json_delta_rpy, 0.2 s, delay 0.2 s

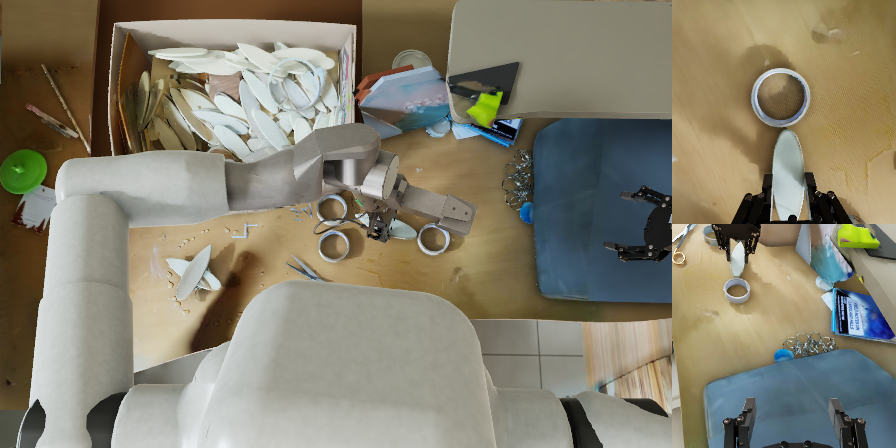R 284 -408 152, 36 61 -71, 93 -33 18, 69. L 308 -78 26, -6 -20 -98, -95 32 0, 29. Camera 52 6 1021, 25 0 -97, 1 -100 0

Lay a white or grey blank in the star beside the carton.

{"right": {"grip": 1.00}, "left": {"position": {"x": 0.6, "y": -0.9, "z": -3.3}, "grip": 0.00}}
